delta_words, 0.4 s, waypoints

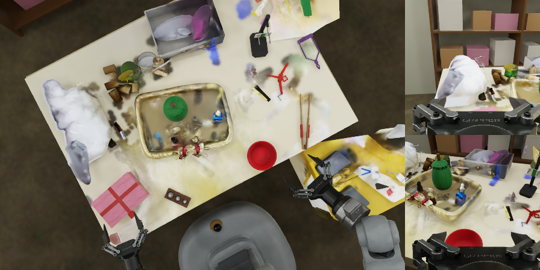R 291 1061 -32, -55 58 60, 74 0 68, 102. L -267 1084 -198, -37 25 90, 93 -1 38, 102. Camera 1263, 0 100 6, 100 0 0

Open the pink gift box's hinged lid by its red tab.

L right 30 down 50 near 20 tipnear 2 ccw 3 close 69
